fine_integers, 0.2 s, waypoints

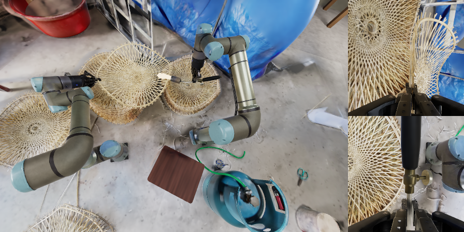R 313 -229 457, -24 -1 -97, -97 -2 24, 10. L 453 410 383, 45 -72 -52, 43 -34 84, 3. Camera -199 73 1164, 36 -15 -92, -19 -98 9
31268,-22925,45692,21085,-20688,-2540,972,45304,40975,38302,19823,7798,2214,304

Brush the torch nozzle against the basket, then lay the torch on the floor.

28934,-21344,44366,23357,-17817,-1894,31,45796,42506,38303,19804,7854,2251,0
